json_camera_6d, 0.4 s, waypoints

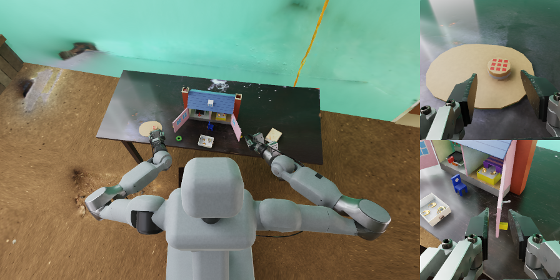R 201 -22 1238, -38 -45 81, 90 -39 21, 23. L -345 -57 1436, -32 -53 79, 94 -30 18, 45. Camera 1274, 1 -47 -88
{"right": {"position": [0.201, -0.022, 1.238], "rotation": [-0.214, -0.805, -0.553, 0.898, -0.385, 0.213], "gripper": 0.023}, "left": {"position": [-0.345, -0.057, 1.436], "rotation": [-0.145, -0.793, -0.591, 0.937, -0.303, 0.176], "gripper": 0.045}}

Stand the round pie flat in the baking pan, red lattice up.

{"right": {"position": [0.201, -0.023, 1.238], "rotation": [-0.214, -0.805, -0.553, 0.898, -0.385, 0.213], "gripper": 0.024}, "left": {"position": [-0.355, -0.077, 1.462], "rotation": [-0.152, -0.790, -0.593, 0.934, -0.311, 0.174], "gripper": 0.046}}
